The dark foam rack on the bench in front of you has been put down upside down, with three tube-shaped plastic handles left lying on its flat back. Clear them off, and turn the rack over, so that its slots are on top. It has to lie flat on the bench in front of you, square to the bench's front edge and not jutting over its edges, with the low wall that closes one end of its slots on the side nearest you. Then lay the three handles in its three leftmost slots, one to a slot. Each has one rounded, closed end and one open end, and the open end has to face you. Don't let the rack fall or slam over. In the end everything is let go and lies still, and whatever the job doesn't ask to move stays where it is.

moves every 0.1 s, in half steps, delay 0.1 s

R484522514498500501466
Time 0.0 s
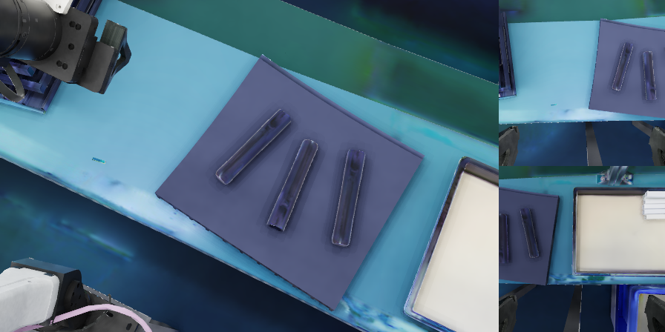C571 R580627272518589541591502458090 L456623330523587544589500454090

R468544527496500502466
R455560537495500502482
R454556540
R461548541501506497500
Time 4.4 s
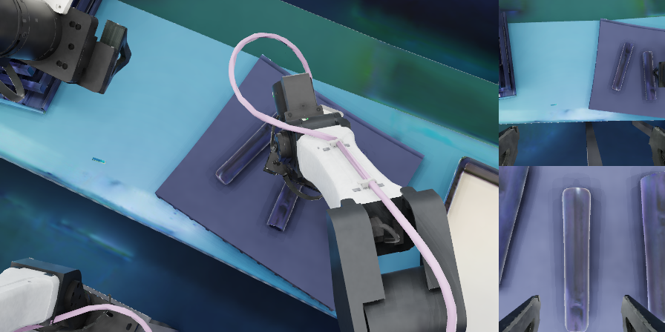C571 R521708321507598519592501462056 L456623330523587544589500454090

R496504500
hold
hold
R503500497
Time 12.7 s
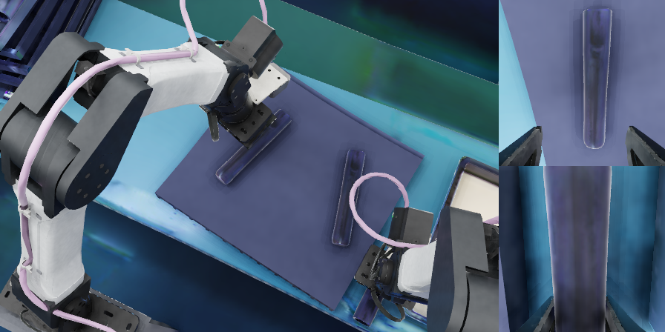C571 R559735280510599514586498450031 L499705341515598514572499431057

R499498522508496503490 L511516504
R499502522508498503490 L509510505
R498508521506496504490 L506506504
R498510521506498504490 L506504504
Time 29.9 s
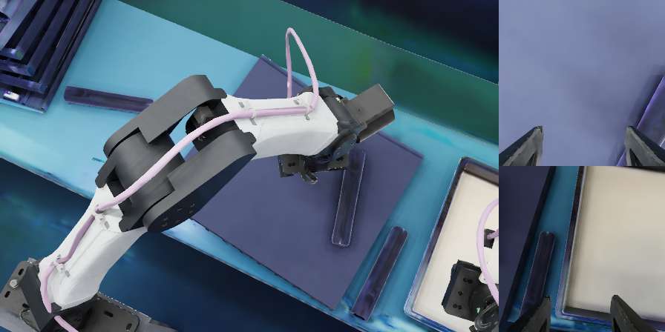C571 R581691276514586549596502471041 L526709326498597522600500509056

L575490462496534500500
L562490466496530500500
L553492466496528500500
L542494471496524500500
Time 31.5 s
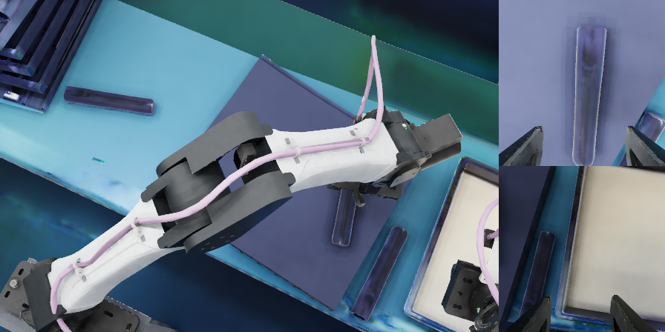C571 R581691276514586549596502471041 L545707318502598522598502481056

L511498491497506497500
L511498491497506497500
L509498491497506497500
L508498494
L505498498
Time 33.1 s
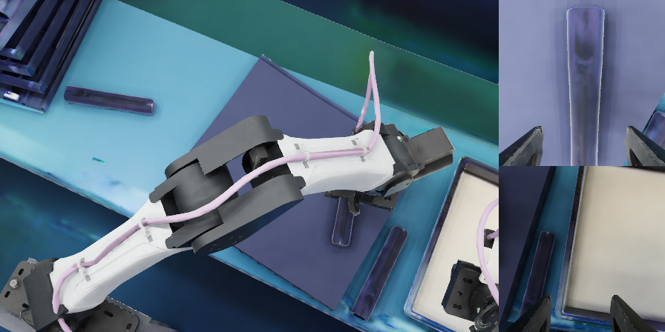C571 R581691276514586549596502471041 L546717315503598519597501476056

L498544496
L497538497
L497534497
L494534496
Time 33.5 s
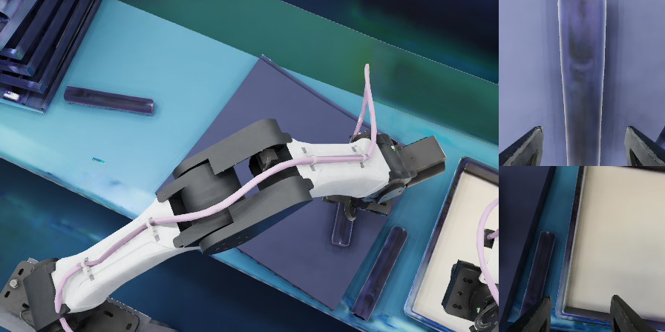C571 R581691276514586549596502471041 L546722315505598520597500475056

L491534495
L489534494
L489532494
L489530494
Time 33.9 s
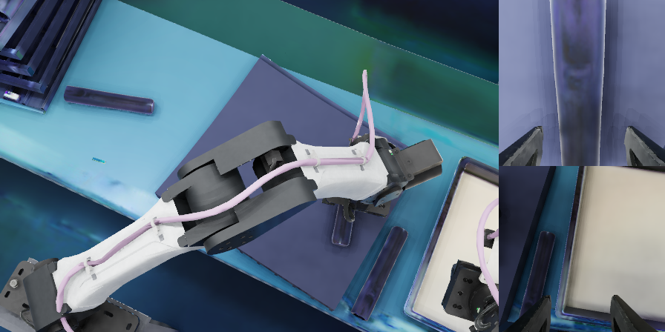C571 R581691276514586549596502471041 L546726315505598520597500475056

L489528494
L489522494
L489518494
L489514494
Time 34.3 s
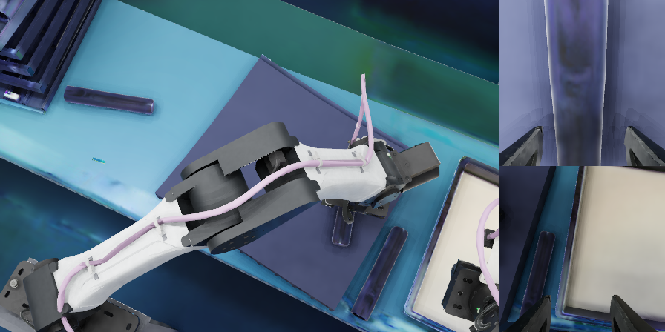C571 R581691276514586549596502471041 L546728315505598520597500475056

L489512494
L489512494
L487512495
L489512494
L491508495
L497504497
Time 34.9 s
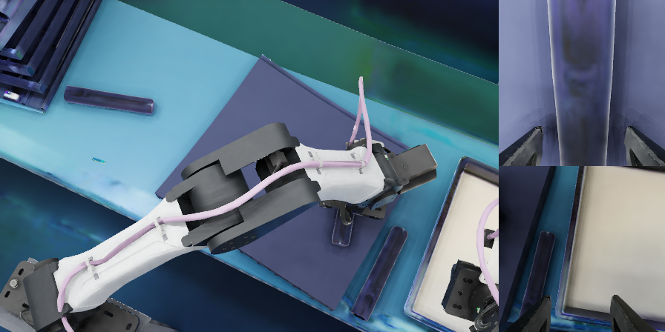C571 R581691276514586549596502471041 L545729315504598519597501475056

hold
hold
hold
L500498500502500499465
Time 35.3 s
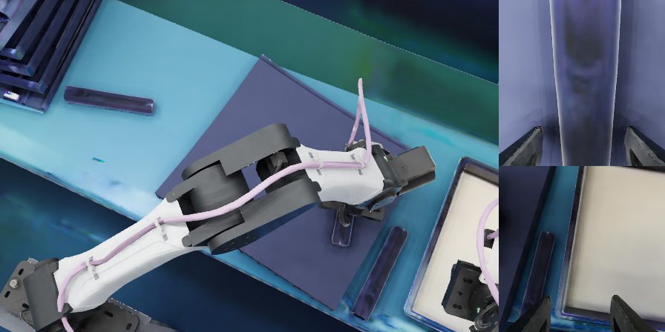C571 R581691276514586549596502471041 L545729315504598519597501475056

L500498500502500499465
L501498502500500500482
L499496503500500500491
L498496501500500500491
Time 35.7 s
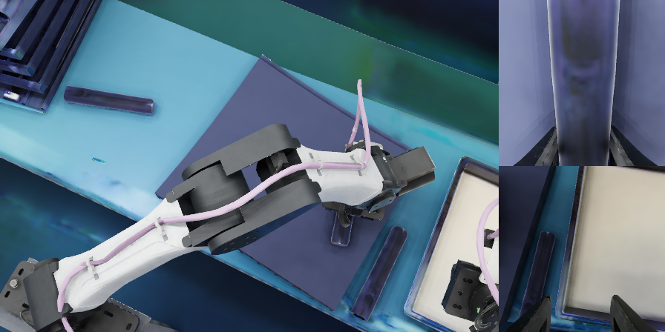C571 R581691276514586549596502471041 L545730315505598519597500475031

L498496501500500500491
L496470502
L496442502
L469430509500508500490
L446420517502516499490
L456428520502518495490
L460444533502520490490
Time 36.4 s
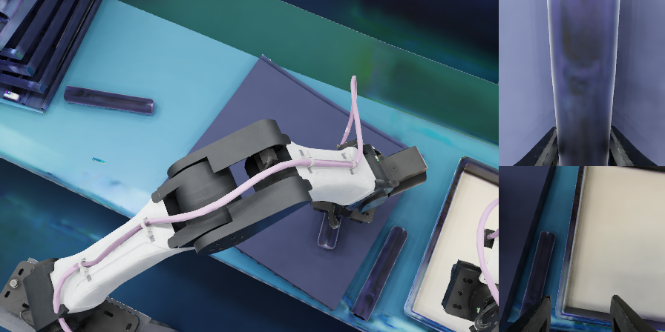C571 R581691276514586549596502471041 L536724312501599517595505469031

L456462539503522488490
L440472538504526489490
L464470533503520488490
L475466537506522484490
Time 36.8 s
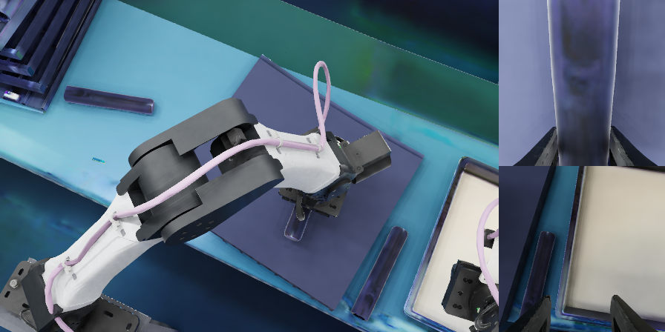C571 R581691276514586549596502471041 L522723315500599515591506460031

L476464539507526482490
L453466541506530484490
L469468538507522486490
L470472540507524486490
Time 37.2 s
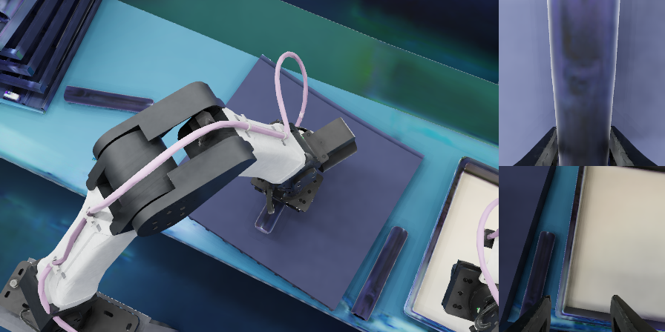C571 R581691276514586549596502471041 L512722318503599513587504450031

L469472538508526483490
L449472538506530484490
L466470537507522486490
L470472540507524486490
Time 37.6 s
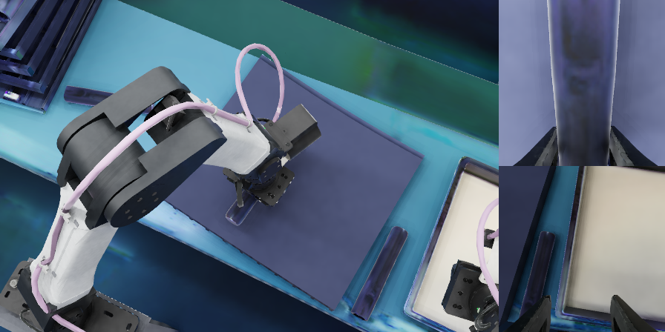C571 R581691276514586549596502471041 L501722321505599512581503441031

L468472541509528485490
L449474538507532486490
L462476537508524488490
L464476538508526488490
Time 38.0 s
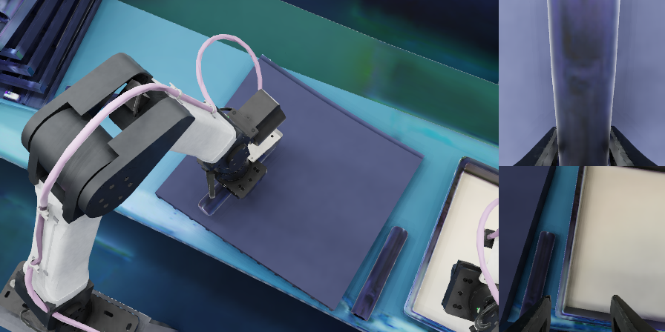C571 R581691276514586549596502471041 L491721324508599510574501433031

L462476537510530487490
L445476538508532488490
L459476536508524488490
L462478537508526488490
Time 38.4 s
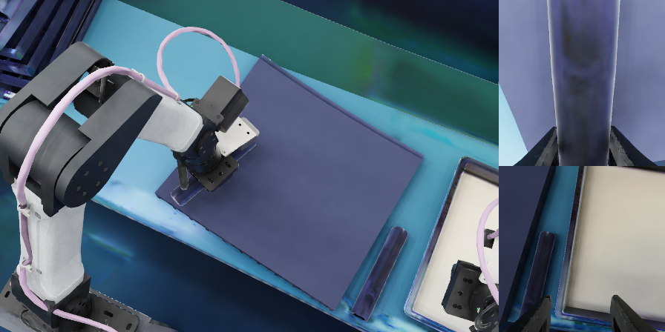C571 R581691276514586549596502471041 L480721326510599508567500425031

L457478537508530488490
L441478535508534488490
L456478533509526490490
L457480530509528490490
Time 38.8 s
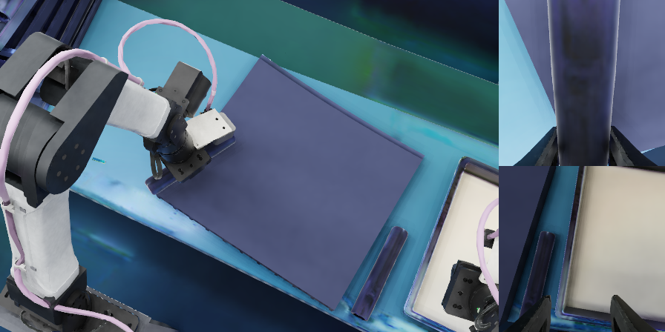C571 R581691276514586549596502471041 L470721330512599507558498419031

L452480530509532490490
L438480532507534490490
L449480529508526492490
L452480526506530493490
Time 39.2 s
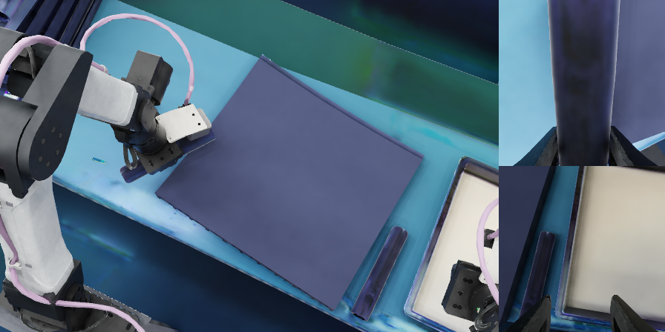C571 R581691276514586549596502471041 L460721333514599506549498413031

L449480527507532490490
L435480536507534490490
L450480535508524492490
L453484532506528493490
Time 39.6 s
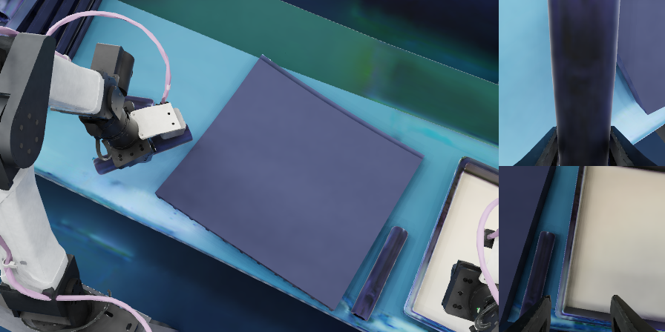C571 R581691276514586549596502471041 L449719336515599505539499408031

L448490525503532492490
L433492526500534491490
L444494521501524493490
L449494518501528493490
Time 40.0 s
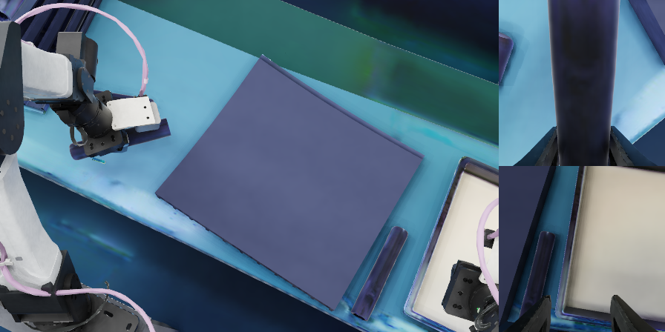C571 R581691276514586549596502471041 L438719339516599504527500404031

L446494515500532491490
L431494522499534492490
L443494519501524493490
L451510513501524493490
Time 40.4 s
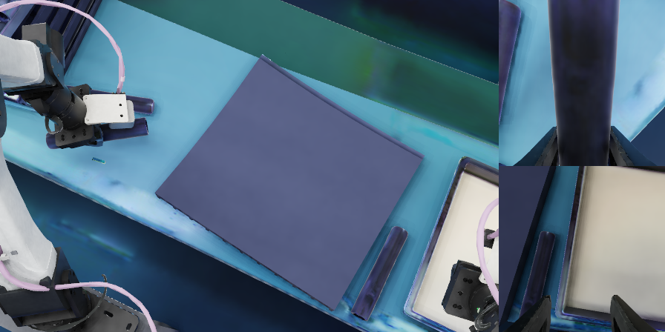C571 R581691276514586549596502471041 L427719343517599502515500401031

L457530506499526492490
L454540510497526493490
L464544512499516494490
L481538511502510495490
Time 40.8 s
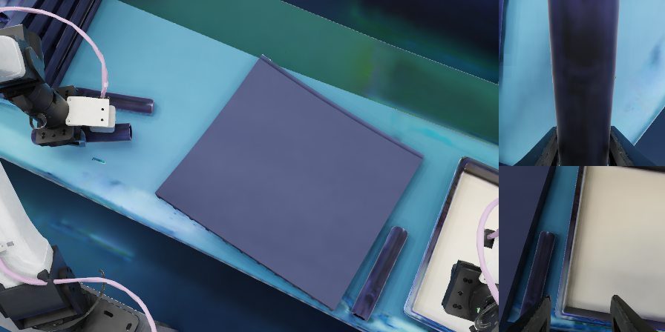C571 R581691276514586549596502471041 L420725343518598498504497400031

L495536509504506494490
L497530512505504496490
L495524518507500497490
L494518520507500497490
